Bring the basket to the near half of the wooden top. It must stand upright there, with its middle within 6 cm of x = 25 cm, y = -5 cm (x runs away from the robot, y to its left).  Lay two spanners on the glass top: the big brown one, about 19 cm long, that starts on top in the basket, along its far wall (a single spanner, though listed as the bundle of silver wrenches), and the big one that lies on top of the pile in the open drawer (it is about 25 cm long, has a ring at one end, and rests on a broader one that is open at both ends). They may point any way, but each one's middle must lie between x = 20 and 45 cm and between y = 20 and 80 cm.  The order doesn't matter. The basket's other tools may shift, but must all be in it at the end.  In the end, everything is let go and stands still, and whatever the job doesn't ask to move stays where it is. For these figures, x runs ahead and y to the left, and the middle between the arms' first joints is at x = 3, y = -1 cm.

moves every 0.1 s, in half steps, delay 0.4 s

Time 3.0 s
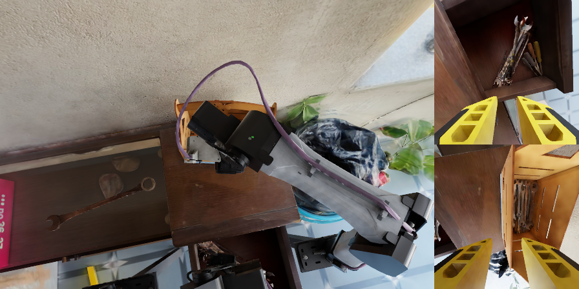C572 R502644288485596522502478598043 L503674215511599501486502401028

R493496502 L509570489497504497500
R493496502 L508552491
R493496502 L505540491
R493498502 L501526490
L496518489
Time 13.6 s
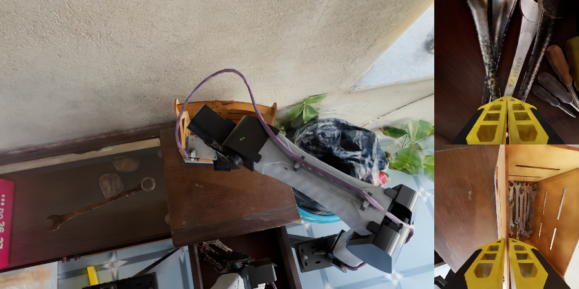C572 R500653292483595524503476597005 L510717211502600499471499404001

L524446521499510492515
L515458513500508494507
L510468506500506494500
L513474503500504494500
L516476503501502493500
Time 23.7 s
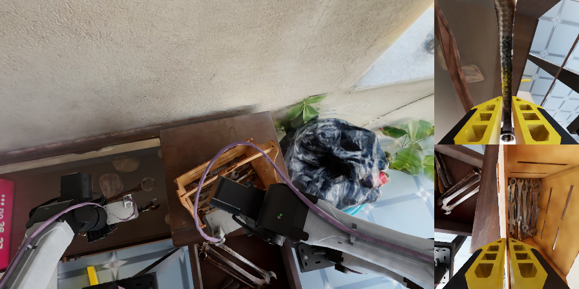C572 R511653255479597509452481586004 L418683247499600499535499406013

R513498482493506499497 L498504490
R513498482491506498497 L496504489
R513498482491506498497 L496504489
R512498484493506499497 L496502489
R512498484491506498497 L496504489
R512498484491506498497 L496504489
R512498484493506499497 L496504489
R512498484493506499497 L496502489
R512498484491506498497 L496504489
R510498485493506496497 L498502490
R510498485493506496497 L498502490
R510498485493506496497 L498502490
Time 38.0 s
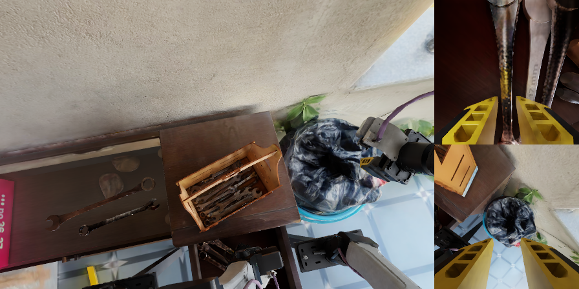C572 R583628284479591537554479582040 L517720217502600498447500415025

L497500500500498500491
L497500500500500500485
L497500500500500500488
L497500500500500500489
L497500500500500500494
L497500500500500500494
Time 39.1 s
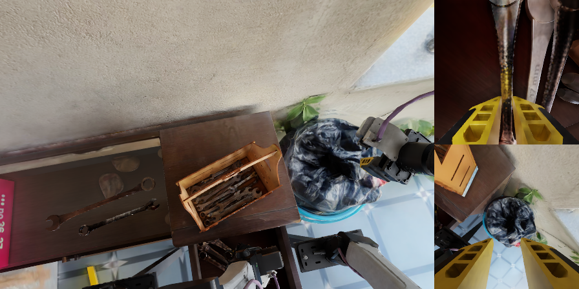C572 R583628284479591537554479582040 L517720217502600499448500415015

L495454496
L490446487500502500490
L487440478
L491450471501506498490
L491466471501506498490
L491476479
L496486489
L507488498
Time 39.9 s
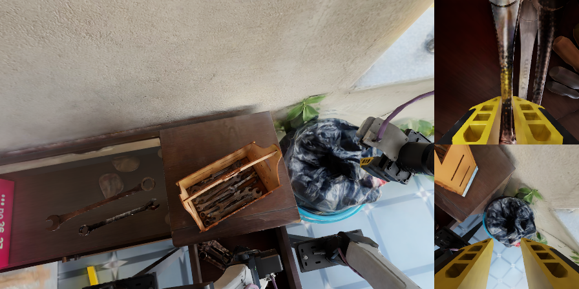C572 R583628284479591537554479582040 L515717215501600498447499415015

L508492499
L507496501
L507502501
L506506500
L503508500
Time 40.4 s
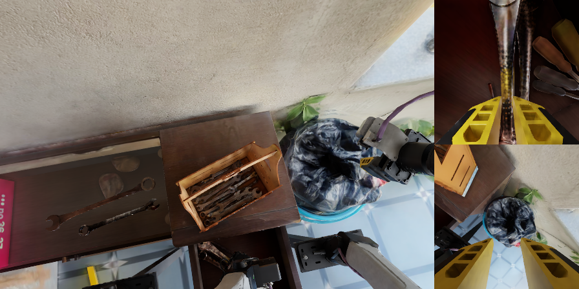C572 R583628284479591537554479582040 L513717212500600498445498417015

L500506500
hold
L496502499
L493502499
L494502498
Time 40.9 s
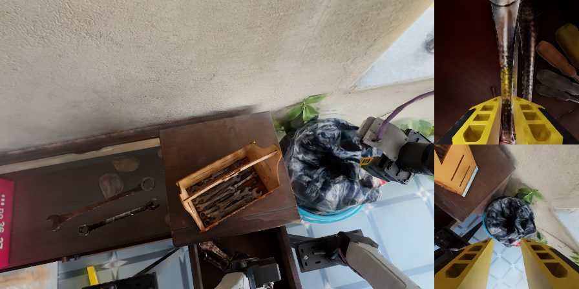C572 R583628284479591537554479582040 L514718212503600499445500417015

L494502498
L493502499
L493502499
L493502499
L493500499
L493500499
L493502499
L493502499
L494500498499500502514
L494500498499500502507
L493500499500500503505
L496500499
L496500499
L496500499
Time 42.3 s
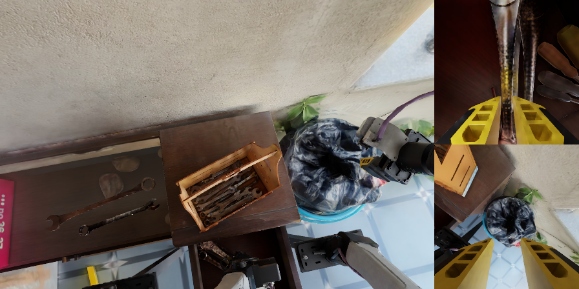C572 R583628284479591537554479582040 L514718212503600499445501417020

L496500499
L496500499
L496500499
L497478497
L497456497
L498426499
L509396502501498496500
L516372509505488491500
L515364513511476491500
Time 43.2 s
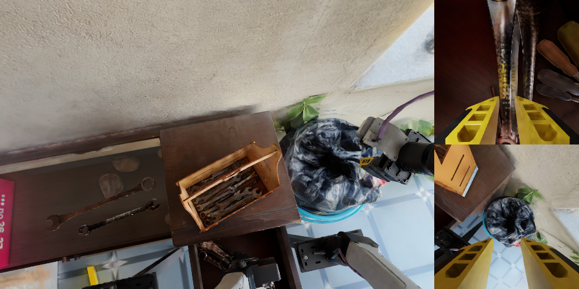C572 R583628284479591537554479582040 L513718212501600499445500417022

L509362521515464492500
L502364523516456493500
L499364526518450494500
L498362527519446493500
L495362530519446493500
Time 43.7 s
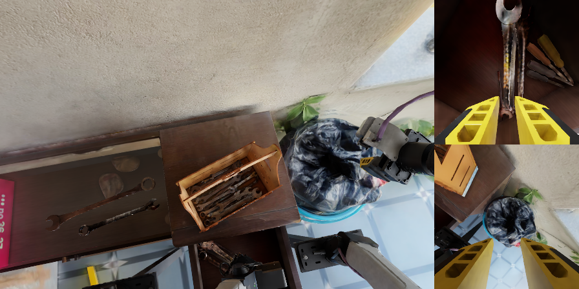C572 R583628284479591537554479582040 L514700213503600501450503413022

L491360532522444493500
L489360538522444493500
L488360545522444493500
L486360556522444493500
L483358569522444493500
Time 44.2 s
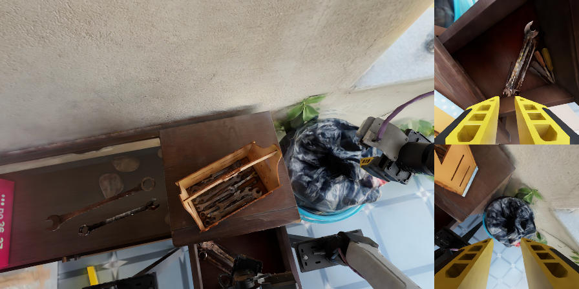C572 R583628284479591537554479582040 L515676216506599513477514404022

L480362585524444494500
L477370601522444495500
L473394608521446503500
L469412610520450507500
L459452607521462510500
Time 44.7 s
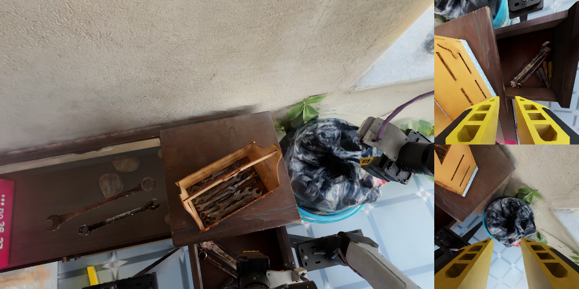C572 R583628284479591537554479582040 L517651224507596526510526404022

L451482600521472513500
L450508583518484516500
L462520572518492513500
L476520556515498510500
L487510546515500505500
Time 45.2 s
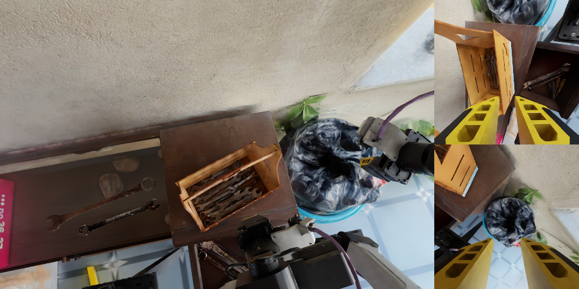C572 R583628284479591537554479582040 L516632243501592539539536415022

L497490537515502497500
L498486527513502498500
L499484520511500496500
L497482519510500495500
L497482516508500497500
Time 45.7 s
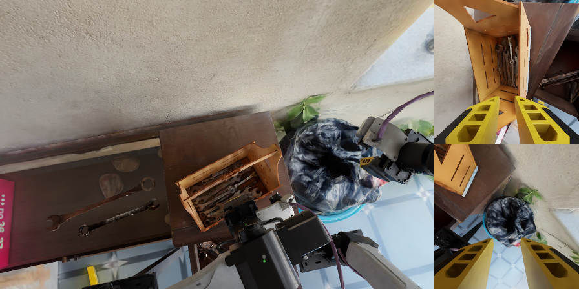C572 R583628284479591537554479582040 L510637253490590543540543419022

L495482515508500497500
L495482515508500497500
L495482515508500497500
L495482515508500497500
L495482515508500497500
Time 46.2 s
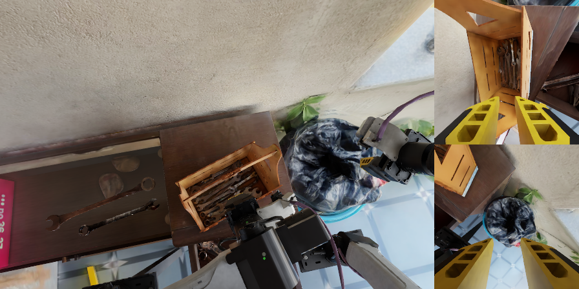C572 R583628284479591537554479582040 L510638254490589545539545420022

L495482515508500497500
L494484513505500497500
L495484509505500497500
L496486505
L499488502
L499490502
L500492500
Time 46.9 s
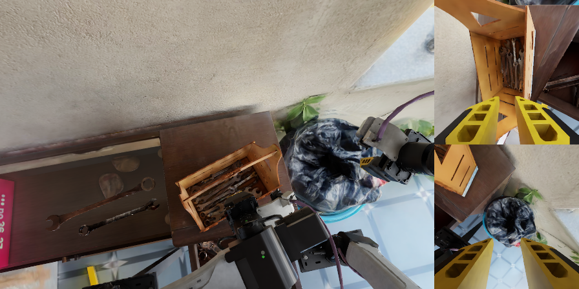C572 R583628284479591537554479582040 L510637255490588546539546421022

L500492500
L500492500
L500492500
L498492499
L498492499
L498492499
L500496500
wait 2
L488516511502498501500
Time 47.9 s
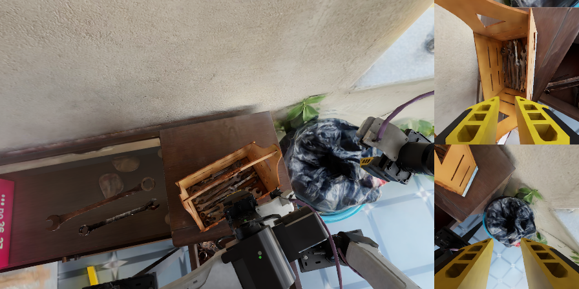C572 R583628284479591537554479582040 L509636256490588547539547421022

L477534520502496504500
L467550529503494508500
L470552535505494507500
L476552534508494507500
L479550534509496505500
L477544539504496501500
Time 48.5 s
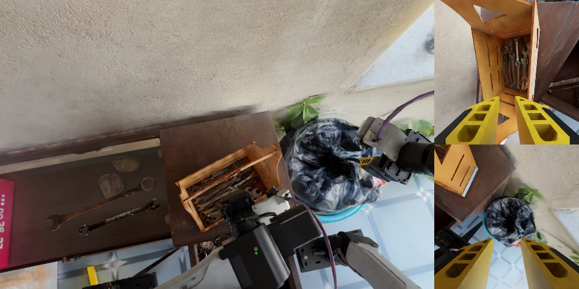C572 R583628284479591537554479582040 L507640257488587547539548422022

L474540543498496499500
L472536547
L472538545497498497500
L477548533499500502500
L484556525502500504500
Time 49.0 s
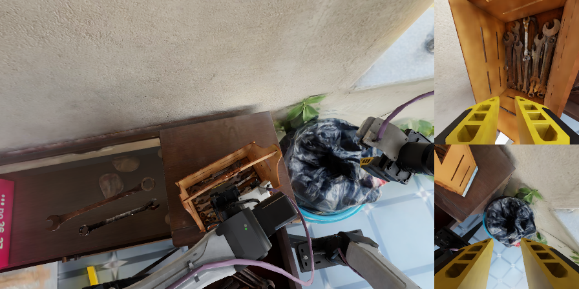C572 R583628284479591537554479582040 L500652263480586547539552424022

L490566515500500506500
L492572509
L498578511497500503504
L499582510494500500500
L505570510
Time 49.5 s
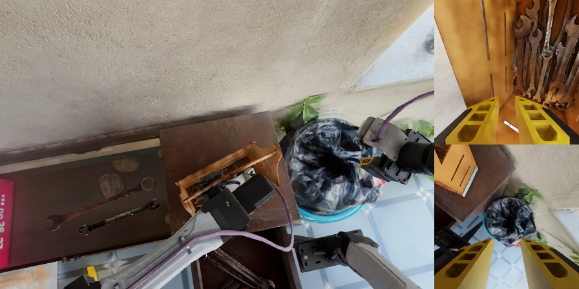C572 R583628284479591537554479582040 L492660270476585547540552425022

L505562507
L509556505
L506548502493500499500
L503550500492500501500
L501548498492500501500
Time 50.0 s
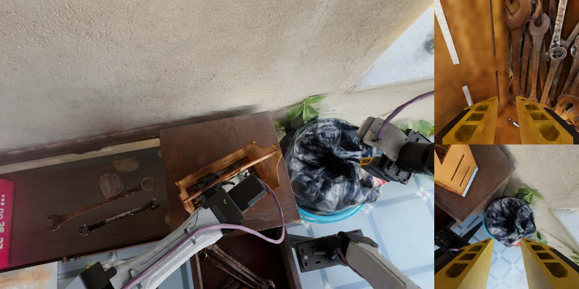C572 R583628284479591537554479582040 L490671271475585547540553425025

L500550497492500501500
L501544496490500502500
L501544496490500502500
L501544496492500501500
L500546497492500501500
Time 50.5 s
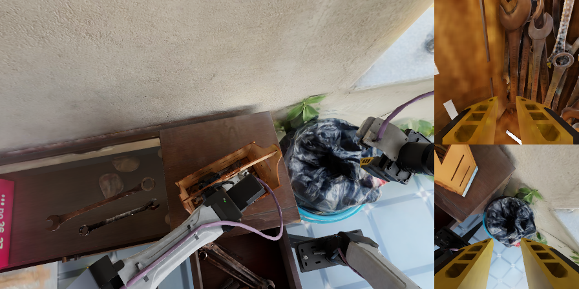C572 R583628284479591537554479582040 L491675273476585547541553426025

L498548496490500502500
L500542494490500502500
L500538494490500502500
L498534493490500502500
L497534492490500502500
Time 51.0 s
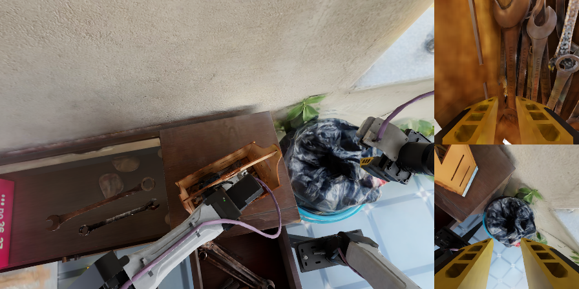C572 R583628284479591537554479582040 L491678273476585547541553426025

L497534492490500502500
L497532492489500504500
L497532492490500502500
L498530493490500502500
L498530493490500502500
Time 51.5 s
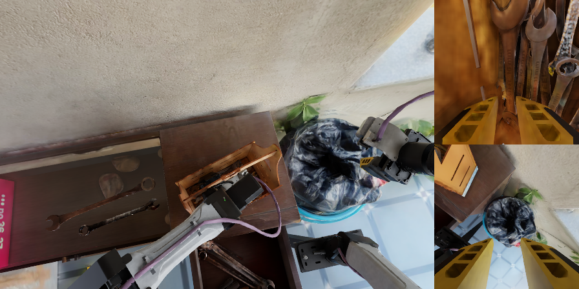C572 R583628284479591537554479582040 L491679273477585547541553426025

L497530492490498502500
L497530492490498502500
L497530492490500502500
L497530492490500502500
L497530492490500502500
L495530493490498502500
L495530493490498502500
L495528493492498503500
L497524495492500503500
L495522496493500502500
L495520496493500502500
L495520496493498502500
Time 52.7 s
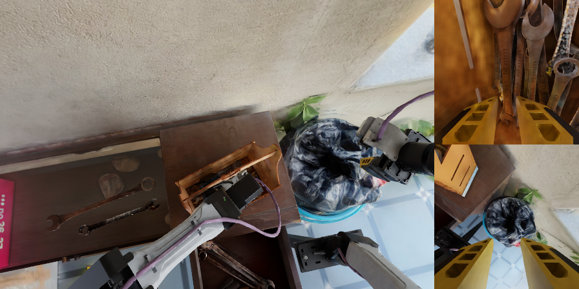C572 R583628284479591537554479582040 L491680273477586546541552425025

L495520496495498503500
L495520496495498503500
L497520497495498503500
L497520497495498503500
L497518497495498503500
L497516497
L498516499
L498516499
L498516499
L498516499
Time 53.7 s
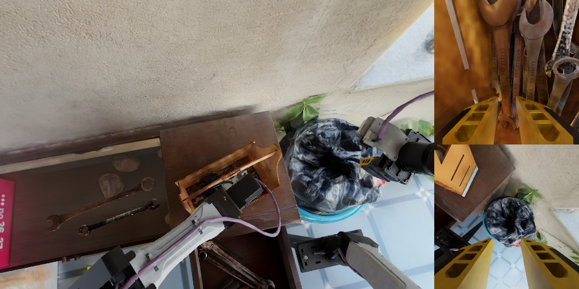C572 R583628284479591537554479582040 L491681273477586546540551424025

L498516499
L498514499
L498514499
L500514497
L500514497
L498512496
L500512494
L500512494
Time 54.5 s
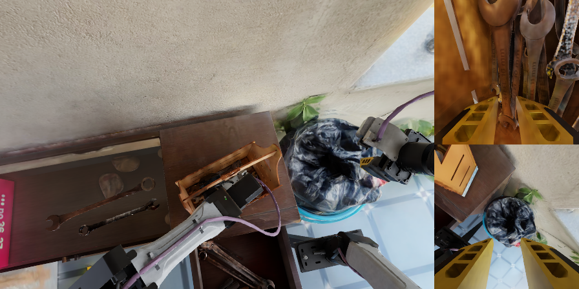C572 R583628284479591537554479582040 L491681273476586546540552424025

L500512494
L500512494496500499491
L500512494496500499491
L498510496496500499485
L498506496497500497488
L498506493496500499490
L498506493496500499490
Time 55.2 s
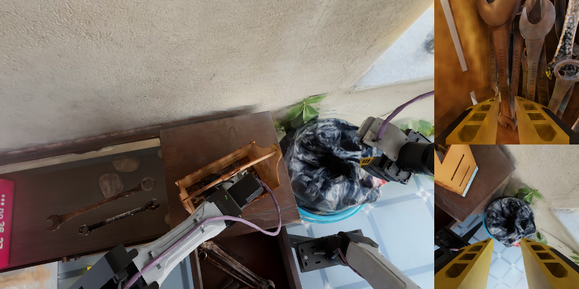C572 R583628284479591537554479582040 L491681273476586545540552424019

L498506493496500499495
L498506493496502499495
L498506493496502499495
L498506493
L498506493
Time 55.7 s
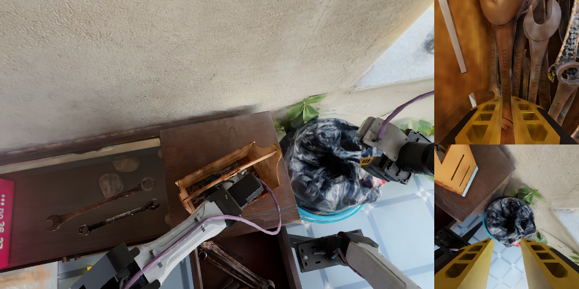C572 R583628284479591537554479582040 L491682274475585546541552425012

L498506493
L498506493
L498506493
L498506493
L497504495
L498504493
L497506492
L498506493
L498504493
L498504493
L501492490
L503480490
L508464488
L510450488
L512430492502502501490
L514412502511504502490
L522398511518504500490
L528386516522506495490
L527376515523506491490
